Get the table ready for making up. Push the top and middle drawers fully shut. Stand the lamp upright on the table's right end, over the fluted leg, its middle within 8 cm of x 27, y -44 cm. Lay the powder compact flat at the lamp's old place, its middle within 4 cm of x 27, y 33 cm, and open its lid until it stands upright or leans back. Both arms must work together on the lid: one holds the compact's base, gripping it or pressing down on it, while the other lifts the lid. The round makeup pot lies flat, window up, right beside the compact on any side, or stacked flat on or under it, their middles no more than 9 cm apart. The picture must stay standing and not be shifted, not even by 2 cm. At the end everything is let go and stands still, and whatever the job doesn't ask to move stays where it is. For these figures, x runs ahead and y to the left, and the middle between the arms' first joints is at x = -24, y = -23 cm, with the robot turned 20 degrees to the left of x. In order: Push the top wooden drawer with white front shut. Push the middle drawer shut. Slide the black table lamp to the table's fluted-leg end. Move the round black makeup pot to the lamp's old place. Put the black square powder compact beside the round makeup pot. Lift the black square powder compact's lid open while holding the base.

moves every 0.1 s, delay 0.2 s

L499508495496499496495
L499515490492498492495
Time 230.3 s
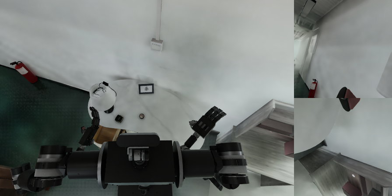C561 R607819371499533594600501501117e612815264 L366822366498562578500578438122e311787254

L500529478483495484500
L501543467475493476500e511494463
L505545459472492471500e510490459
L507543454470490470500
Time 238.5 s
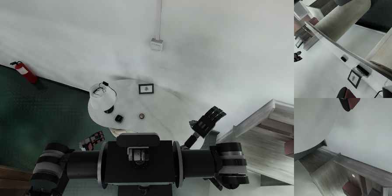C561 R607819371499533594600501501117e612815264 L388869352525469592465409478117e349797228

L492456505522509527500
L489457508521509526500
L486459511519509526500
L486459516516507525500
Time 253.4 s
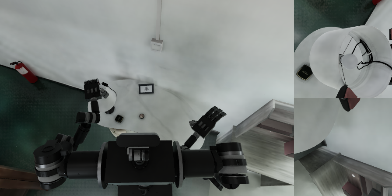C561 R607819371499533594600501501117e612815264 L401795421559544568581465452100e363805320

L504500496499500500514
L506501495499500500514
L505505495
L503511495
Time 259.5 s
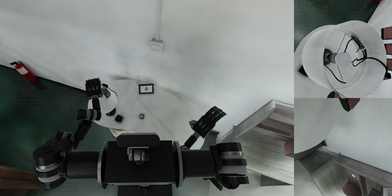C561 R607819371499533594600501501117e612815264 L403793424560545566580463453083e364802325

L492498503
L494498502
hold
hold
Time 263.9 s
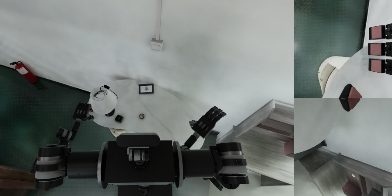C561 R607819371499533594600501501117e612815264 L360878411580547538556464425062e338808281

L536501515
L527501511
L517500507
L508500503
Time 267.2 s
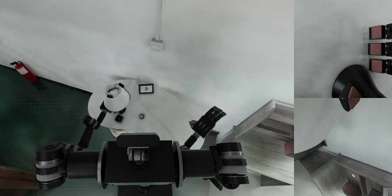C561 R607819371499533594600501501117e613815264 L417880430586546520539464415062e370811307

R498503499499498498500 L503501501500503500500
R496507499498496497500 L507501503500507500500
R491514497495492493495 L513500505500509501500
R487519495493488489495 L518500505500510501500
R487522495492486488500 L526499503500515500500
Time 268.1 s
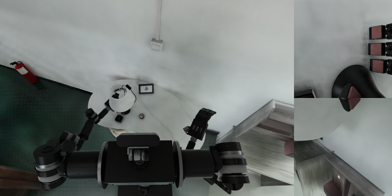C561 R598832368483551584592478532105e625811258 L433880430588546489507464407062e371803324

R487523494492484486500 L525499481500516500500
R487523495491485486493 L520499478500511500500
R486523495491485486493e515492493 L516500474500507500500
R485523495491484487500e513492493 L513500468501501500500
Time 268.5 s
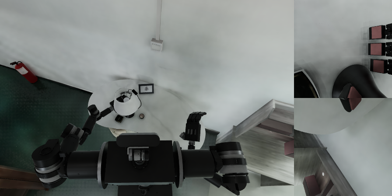C561 R592842366477566571575466557098e635808256 L445880422583546469485464408062e374801329

R487523494491484487500 L508501466500495500500
R486522494492485487492 L507503463500493500500
R485522494492485487492 L509502463500491500500
R483521494493486489500 L514501463499490500500
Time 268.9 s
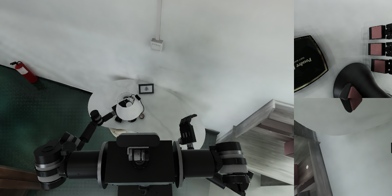C561 R585852363477580556550461577089e640805255 L450880408584547473490465407062e368809313

R482519494494487490500e500498496 L516501466499489500500
R479518493494487491493e497499494 L521501469500488500500
R479518491495488493493 L525501472500488499500
R476517491496489494500 L529500475499489498500
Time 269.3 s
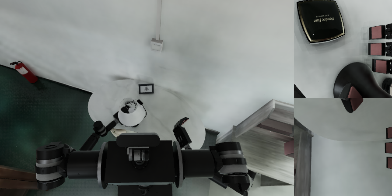C561 R576861360480588542525463589082e642804255 L456880395587548489507465407062e373815292

R474516491496489494500 L531500478498488499500
R471514489497489496492 L532500481499490499500
R469512488499490498492 L533500483499492498500
R466511487499490499500e486506498 L533501485498495498500
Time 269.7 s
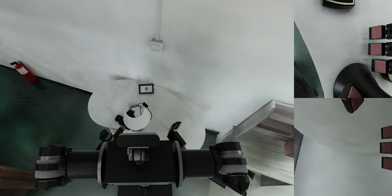C561 R566868356482592535508466594078e641805256 L467880387588548502521466408062e391815277

R464510487500490499500e484506496 L534500485
R464510486500491500493 L532499488500502499500
R462509486500491500493 L531500488500503499500
R464508487500491500496 L526500491e521490501
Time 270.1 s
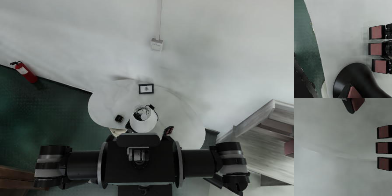C561 R551873350478593531492467594070e636807256 L481880381588547506525465410062e410809271

R466508487500491500495 L522499493499502499500e519490502
R477506491500494500500e487504496 L514499495
R486503495500497500500e488502491 L507500498
R494502497 L504500499
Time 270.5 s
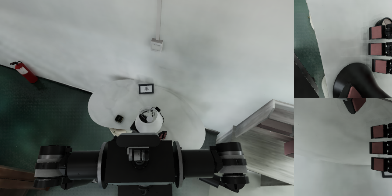C561 R537876344474593528480467592061e632810259 L492880378589546503522464409062e418806272

hold
hold
hold
R495500500 L495499498
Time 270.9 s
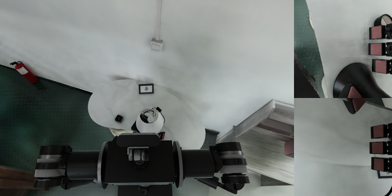C561 R534877342474593527479467592062e628811257 L493880377589546503522464409062e418806271

R490500500 L491499497
R477500498 L480499494
R465501497 L470497493
R458501498 L462498496
R455500499e454504492 L457497499501499502500
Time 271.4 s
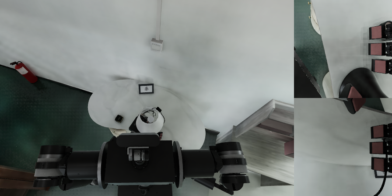C561 R525877342475593528478467592062e619812255 L485879375589545503521463409062e411808267

R456500503e454503496 L453497503
R457500506 L452497505500498501500
R459500513 L455496506501498503500
R460500519 L459495505502499504500
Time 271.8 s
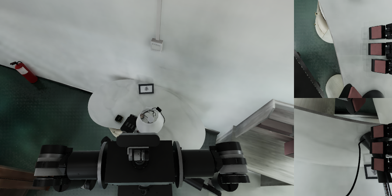C561 R508878342474593527478467592062e603814254 L468877376589546505523463410062e397813262

R464499523 L467493504503498507500
R467499525 L472492504503498509500
R479499524 L478491502503499510507
R489499523 L480490502504499511507
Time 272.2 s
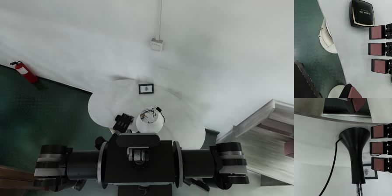C561 R490878352474593527479467592062e586815262 L451874377584554509530468410062e378816263

R500500522 L483489501504498511500
R508500520 L485488501504498512500
R514501519 L487488501503499511507
R516501519 L489489501503499510506
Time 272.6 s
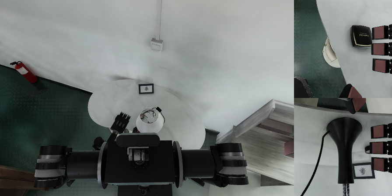C561 R488878360474593527478467592062e582815268 L443870378574566515537479410068e366816268

R517501517 L492490502504499510506
R517501514 L494491502504500510506
R517501510 L498492503503501510500e497501516
R518500506 L502494504503501509500e498501521
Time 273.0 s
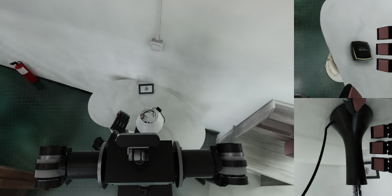C561 R495878368474593527478467592062e585816270 L437865379559578520541492409080e364816272

R520500504500502500500 L508496506503502508500
R522501503 L511498507503503507500
R526501502500502500500 L516501509502504506500
R531501503 L521504510502505506500e507500531
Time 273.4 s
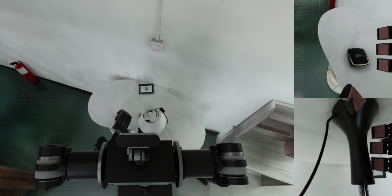C561 R504878371474593528480467592062e591816269 L440864381549584522539501408079e365817279

R533500503500502500500 L524505510502505505500e508499533
R535501503500503500500 L524504512502506506500
R534501503500503500500 L525505511502506506500
R534501504500503499500 L525505511502505505500
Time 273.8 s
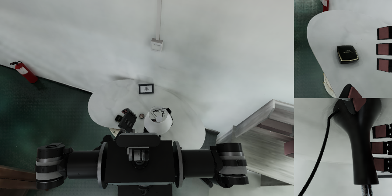C561 R518878373475592529484467593062e600816267 L449866386543588520532506405079e370817289

R534501504 L525505511501505505500
R535501503500502500500 L525504511502506505500
R535501503500503500500 L525504511502506505500
R534500503 L525505511502505505500
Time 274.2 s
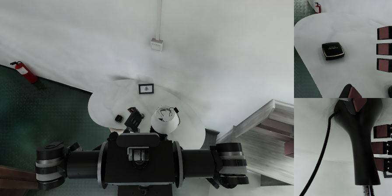C561 R532878374476593530487467593062e611816266 L460868391537591519523511403079e378815297

R534500503500502500500 L526505512502505505500
R535500504500503499500e526495503 L526504511501505505500
R534500504500502499500e524494502 L525503511501505505500
R535501503500503500500 L524503511502505505500
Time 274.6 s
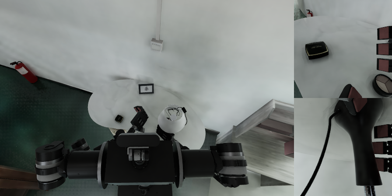C561 R547878376478593530490467594062e624814269 L471871396531593518514514402079e387813304

R535500504 L517502508502504503500
R534500504500502500500 L511501504501502502500
R534500504500503499500e521491502 L505501502
R534500504e520491500
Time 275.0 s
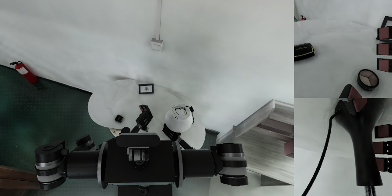C561 R562878378478593531495467594061e636810272 L479872399527594518508517402079e394811308

R532500503500502500500
R529500503 Le501502494
R519500502501501499500 Le501502494
R512500502e502499496
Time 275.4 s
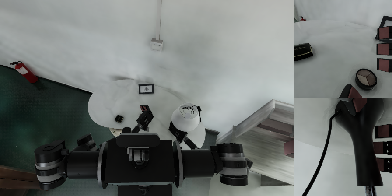C561 R574878379479593531497467595061e644807274 L479872400527595518507517402079e395810309

R505501500e499500495
hold
hold
hold
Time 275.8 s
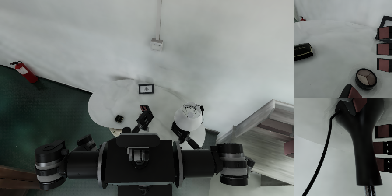C561 R579878380480592533498466594061e647805274 L479872400527594518508517402079e396810308

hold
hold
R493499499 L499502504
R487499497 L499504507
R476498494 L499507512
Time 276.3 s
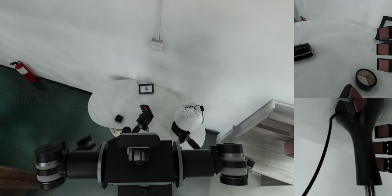C561 R577878380481593532497466594062e644806272 L479873400527595518507517402079e396810308

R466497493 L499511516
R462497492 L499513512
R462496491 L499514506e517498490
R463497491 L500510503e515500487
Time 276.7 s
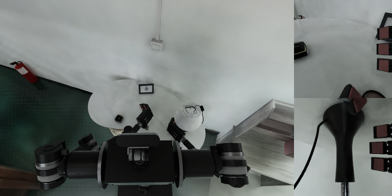C561 R564877377481593533497466594062e632810266 L478877405528594518508516402079e400809309

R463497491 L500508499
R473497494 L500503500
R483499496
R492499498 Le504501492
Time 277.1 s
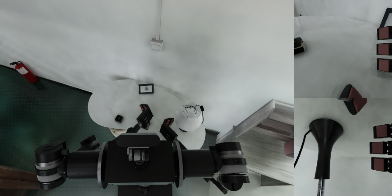C561 R551876374481593533497466594062e617813258 L478881406527594518508517402079e404808307

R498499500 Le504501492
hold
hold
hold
